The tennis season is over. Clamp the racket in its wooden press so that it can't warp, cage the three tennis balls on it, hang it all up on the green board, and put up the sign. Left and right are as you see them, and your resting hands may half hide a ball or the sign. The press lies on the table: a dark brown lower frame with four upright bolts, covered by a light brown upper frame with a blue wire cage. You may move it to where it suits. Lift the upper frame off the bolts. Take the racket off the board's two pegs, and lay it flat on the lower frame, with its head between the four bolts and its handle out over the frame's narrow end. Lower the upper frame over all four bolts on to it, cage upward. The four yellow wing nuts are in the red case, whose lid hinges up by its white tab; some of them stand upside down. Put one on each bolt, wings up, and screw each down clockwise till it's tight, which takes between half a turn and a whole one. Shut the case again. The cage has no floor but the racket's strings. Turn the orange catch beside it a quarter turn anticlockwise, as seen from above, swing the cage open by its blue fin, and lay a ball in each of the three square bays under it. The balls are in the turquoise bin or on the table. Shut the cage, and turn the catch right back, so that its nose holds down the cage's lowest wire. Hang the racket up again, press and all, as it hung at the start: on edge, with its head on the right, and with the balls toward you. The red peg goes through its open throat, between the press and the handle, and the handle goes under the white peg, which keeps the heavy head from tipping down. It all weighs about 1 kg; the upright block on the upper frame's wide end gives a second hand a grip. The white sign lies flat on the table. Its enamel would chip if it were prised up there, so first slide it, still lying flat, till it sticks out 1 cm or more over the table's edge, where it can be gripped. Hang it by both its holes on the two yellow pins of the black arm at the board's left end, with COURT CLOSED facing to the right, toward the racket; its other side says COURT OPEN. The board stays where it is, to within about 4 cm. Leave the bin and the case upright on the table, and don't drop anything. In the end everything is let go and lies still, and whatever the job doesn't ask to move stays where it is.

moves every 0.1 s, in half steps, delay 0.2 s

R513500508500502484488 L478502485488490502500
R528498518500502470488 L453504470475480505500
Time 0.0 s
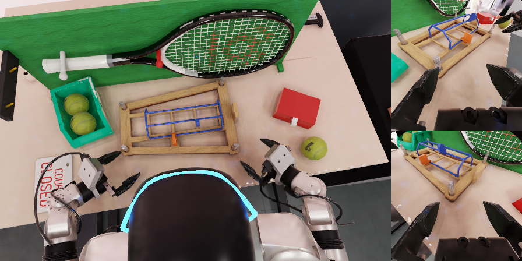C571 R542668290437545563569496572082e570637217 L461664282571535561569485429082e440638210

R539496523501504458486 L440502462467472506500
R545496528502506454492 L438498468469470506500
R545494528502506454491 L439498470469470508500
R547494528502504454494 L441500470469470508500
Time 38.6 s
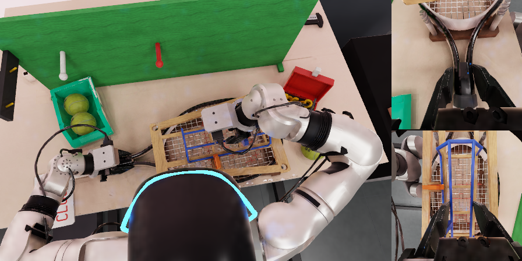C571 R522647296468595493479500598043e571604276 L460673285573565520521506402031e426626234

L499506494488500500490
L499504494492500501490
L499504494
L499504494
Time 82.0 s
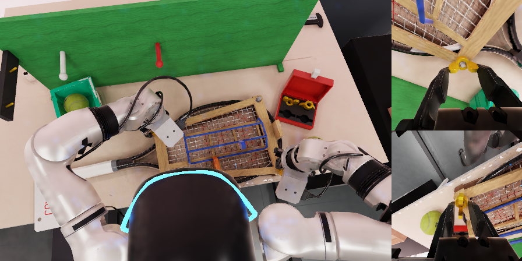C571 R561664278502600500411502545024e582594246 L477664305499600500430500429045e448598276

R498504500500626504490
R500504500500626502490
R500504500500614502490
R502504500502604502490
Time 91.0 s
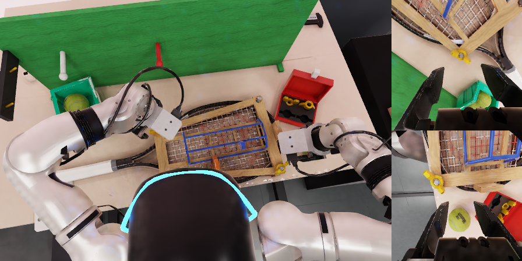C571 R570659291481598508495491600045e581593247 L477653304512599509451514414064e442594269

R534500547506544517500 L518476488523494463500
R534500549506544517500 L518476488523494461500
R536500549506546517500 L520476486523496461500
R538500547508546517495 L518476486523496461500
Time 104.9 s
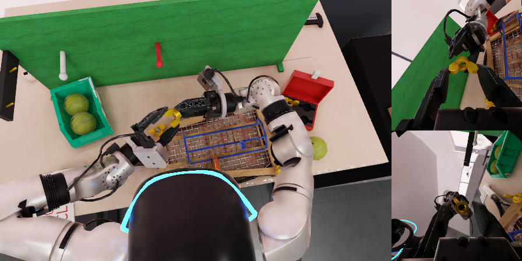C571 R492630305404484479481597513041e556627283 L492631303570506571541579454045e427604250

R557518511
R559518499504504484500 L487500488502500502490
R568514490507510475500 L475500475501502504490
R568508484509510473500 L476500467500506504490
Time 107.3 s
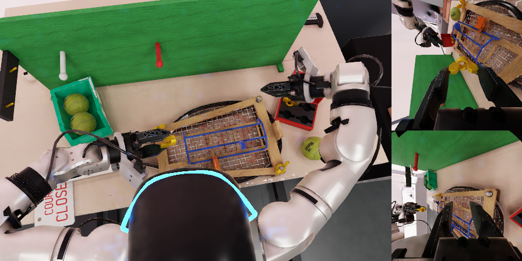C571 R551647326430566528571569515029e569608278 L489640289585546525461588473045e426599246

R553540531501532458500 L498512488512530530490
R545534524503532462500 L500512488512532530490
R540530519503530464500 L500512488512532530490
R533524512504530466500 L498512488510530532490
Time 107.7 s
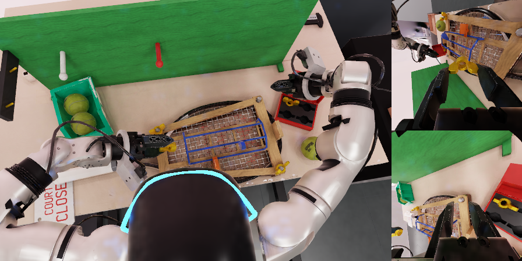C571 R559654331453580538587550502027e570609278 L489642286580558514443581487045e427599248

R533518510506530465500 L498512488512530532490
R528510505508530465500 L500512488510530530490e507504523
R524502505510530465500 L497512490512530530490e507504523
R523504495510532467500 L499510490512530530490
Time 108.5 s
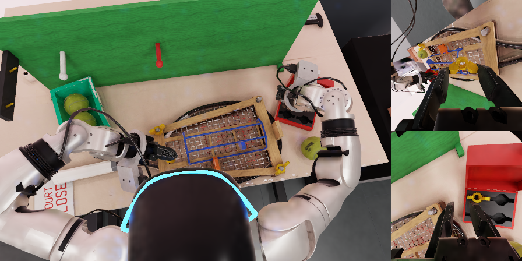C571 R567664329505588548595510472027e574625269 L488648281554584497419554524045e431598257

R515490496506512487500e486526498 L498512488510530530490
R510494499502506496500e483522504 L496514487510530532490
R514496498 L496514487510530532490
R521496497499504492500 L496514487510530532490
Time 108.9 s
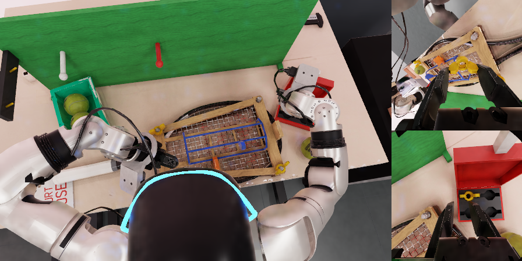C571 R568664328515585550593504464027e572631267 L488650278537593493418536544045e435596262

R514500498499502494500 L496512487510528530490
R508504497 L497508492506518519490
R504502499e485514504 L497506492506516519490
Re483516506 L497508492507518521490
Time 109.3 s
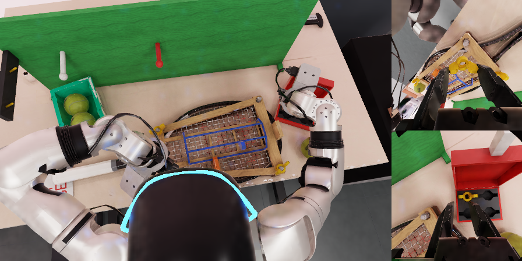C571 R570663328519584550593502462027e571633267 L487653276520598495422519560045e439594267

R504498500 L499506492506518519490
R506498499 L497508492506518519490
L497508492507520523490
L499506492506516519490
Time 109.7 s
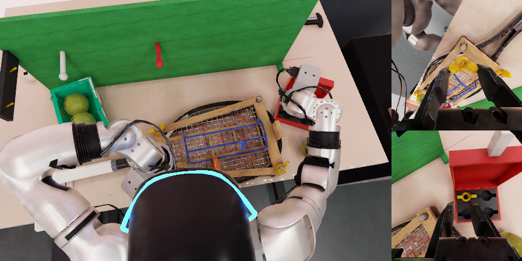C571 R571663328520584550593501463027e570634268 L487654275508600498428508569045e443593271

L499502496503506510490e513504512
Le501508504
hold
hold
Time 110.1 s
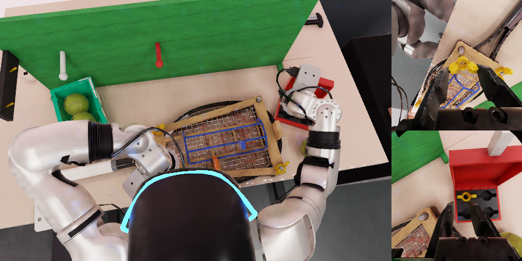C571 R571663328519584550593501463027e569634268 L486655274500600500433500575045e447593273

hold
hold
hold
hold
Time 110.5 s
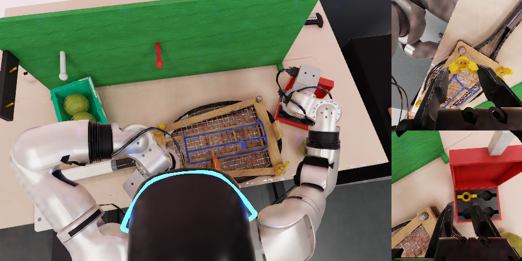C571 R570663328519584550593501463027e569635268 L487655274500600500433500574045e447593273

R501508504500516500500 L498504498499500512490
R503516508500530500500 L497510496497500524490
R504520513502538500500 L493516493494500532490
R509522511500538498500 L491518495496496532490
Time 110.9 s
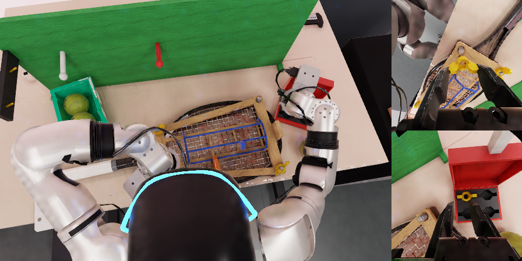C571 R570665329524584548588502453027e567636269 L487656274492600499435495575045e451593275

R511530511500528498500 L491522495497496524490
R513532512500518498500 L492524497498496518490
R509526509500508498500 L494522499499496508490
R503516508e489504507 L496518500
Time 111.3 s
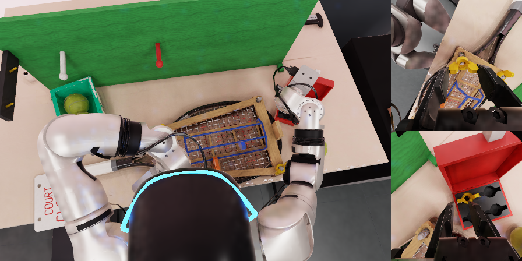C571 R572669330531584544580501440027e564638270 L486659273479598498435488575045e457593278

R499506506 L494512501
L494510501
R502498502500500498473 L494508499
R500498502500500498473 L492506499
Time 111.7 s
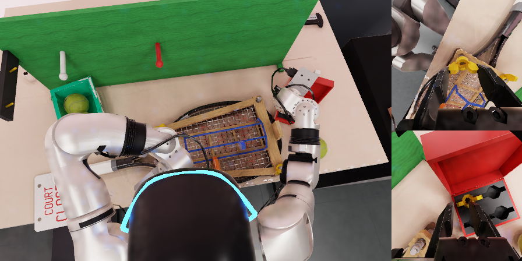C571 R572671331532584543579501439027e563639271 L486661273478597497434487574045e458594279

R498500502500500500484 L490504499
R498498502500500500485 L490504497
R498500502500500500485 L490506497501500488490
L492508497503500476490
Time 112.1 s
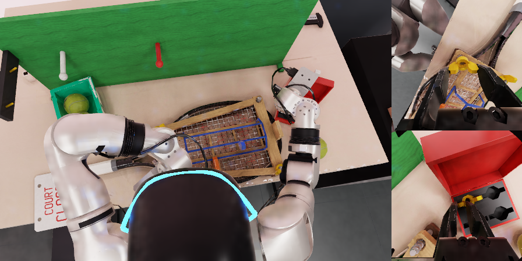C571 R572671331532584544579501439016e563639271 L485661273479598497434488574045e455595278

L496506500506502467490
L498506500508506465490
L498504500507506477490
L500502500505506491490
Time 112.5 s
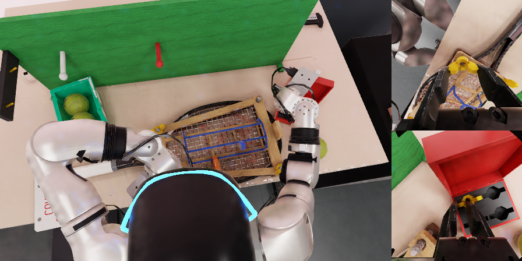C571 R572671331532584543579501439016e563639271 L484662273497600499431499572045e448597275

R500496500
R500494500 Le496510500
R500488500 Le496510500
R500484500
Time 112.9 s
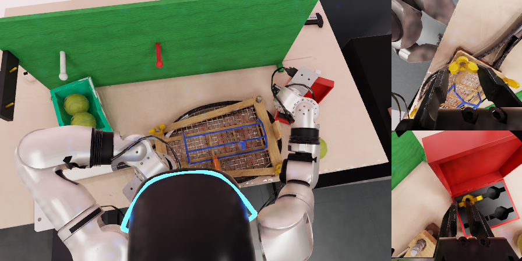C571 R572671331533584543579500439016e563639271 L484662273500600501432499574045e445598274

R500480500
R500476502
R498466500502492502490
R494458499502484502490
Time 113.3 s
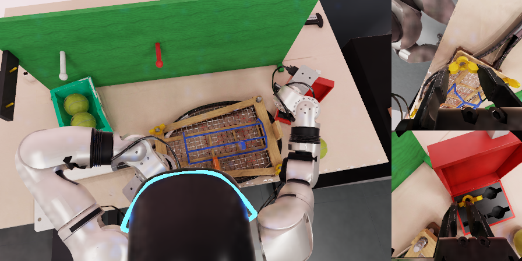C571 R572669331533584543579500439016e563638271 L484662273500600501433499574045e444599274

R488466497500470502490
R482478498500460502490
R482486496500454502490
R481492494500452502490
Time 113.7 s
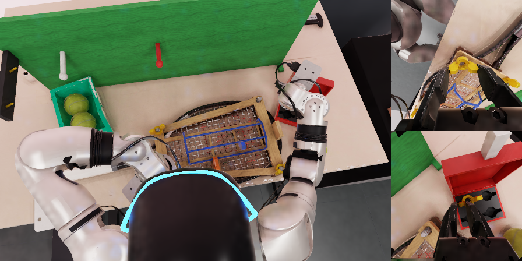C571 R571663331526584548589499453016e566635271 L484662273500600501433499574045e444599273

R481494492500450502490
R479494491498450502490
R483494492498452500490
R487496490498452498490
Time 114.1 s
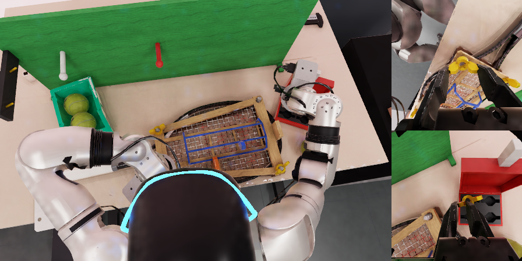C571 R568661330511584553597501478016e569632270 L484662273500600501433499574045e444599273

R489494493498452498490
R491494491498454498490e539446481
R491500491496456498490e535444480
R489498495500456500490
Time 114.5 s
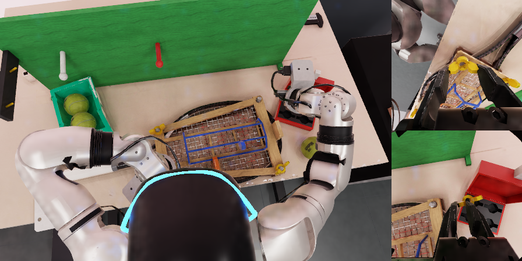C571 R566660329496584553600501507016e574626268 L484662273500600501433499574045e444599273

R483504494498454502490
R490494497500454500490
R492494497502454500490
R495496495500454500490
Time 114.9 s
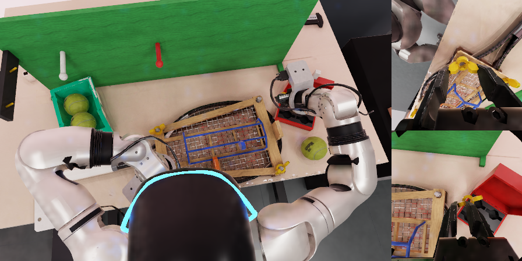C571 R563659327479585548593502537016e578617266 L484662273500600501433499574045e444599273

R497496496502456500490
R500494498502456498490
R502494496502456498490
R502490498502456498490
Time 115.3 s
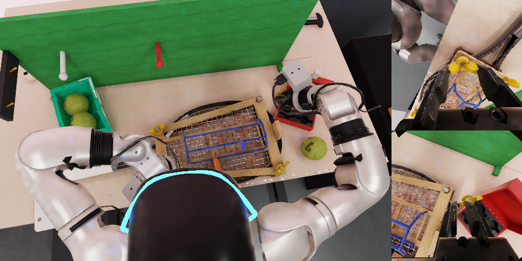C571 R561659326466585541580503559016e579614266 L484662273500600501433499574045e444599273

R504492497502458498490
R504492499502458498490
R500494496502456498490
R500494496502456498490
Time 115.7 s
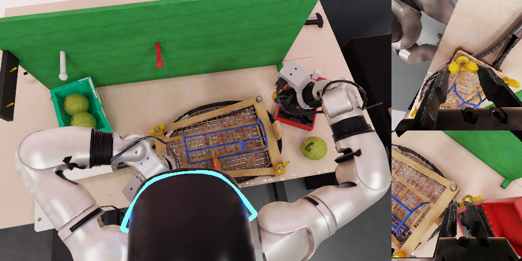C571 R559658325456584531560503580016e578613268 L484662273500600501433499574045e444599273

R501494494502458498490
R499492494502458498490
R497490494502462498490
R497490494502466500490
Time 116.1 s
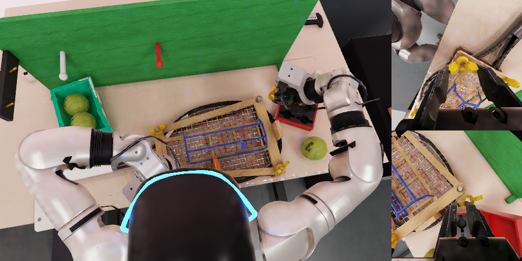C571 R558657324449584518535502594016e576614271 L484662273500600501433499574045e444599273

R497492492502472500490
R502494496502484500490
R504496499
R504496502
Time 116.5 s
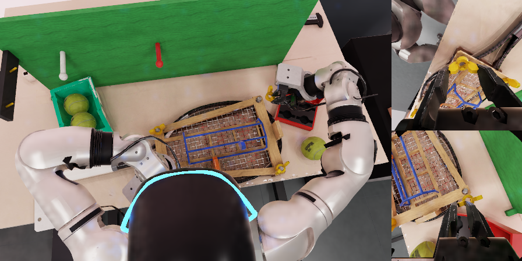C571 R557656323447584509517501599015e573614273 L484662273500600501433499574045e444599273

R504496502
R504496502
R502496502
R502496502
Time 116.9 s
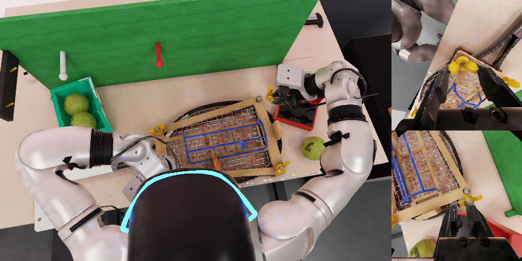C571 R557656323447584508516501599016e573614274 L484662273500600501433499574045e444599273

R502496502
R502496502
hold
hold
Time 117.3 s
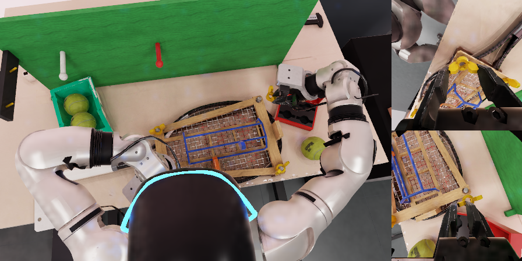C571 R557656323447584509517500599016e573614274 L484662273500600501433499574045e444599273

hold
R488502500503500488490
R474504501509500475490
R462506499512498467490
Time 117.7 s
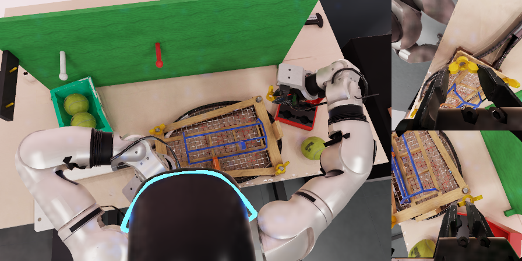C571 R556655324449585511518498598016e574613273 L484662273500600501433499574045e444599273

R458514497510498467490
R474510499507500479490
R486512502506500485490
R492518503505500489490
